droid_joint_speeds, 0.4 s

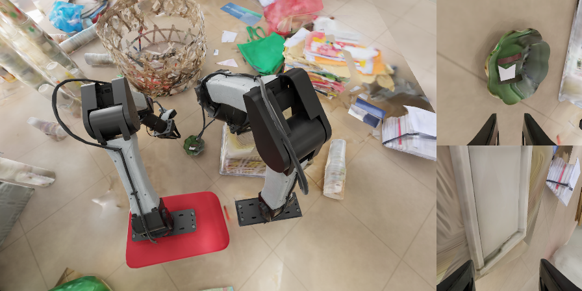R joints 24 108 71 -78 44 31, 273 -175 332, 0 -76 -65, 7 -64 76, 50. L joints 7 142 84 -44 28 23, 371 142 121, -11 -48 -87, -18 -85 50, 20. Camera 0 0 850, 38 -6 -92, -14 -99 1

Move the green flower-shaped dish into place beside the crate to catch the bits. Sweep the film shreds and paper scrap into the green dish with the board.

[0.00, 0.01, 0.01, -0.01, 0.01, 0.00, 0.49, 0.00, -0.01, 0.00, 0.00, 0.00, 0.00, 0.79]
